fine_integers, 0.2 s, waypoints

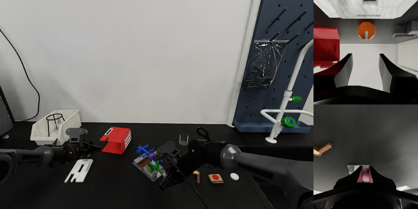R 398 -63 68, 35 34 -87, -70 71 0, 12. L 587 324 62, 90 5 -43, -5 100 0, 43. Camera -1 -16 531, 92 0 -39, 0 -100 0
39782,-6343,6768,-10115,24561,2632,1184,58728,32358,6237,-500,20119,354,4260

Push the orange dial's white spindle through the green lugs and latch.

40560,-5840,7452,-10105,24393,2643,0,58716,32358,6216,-506,20124,350,4328
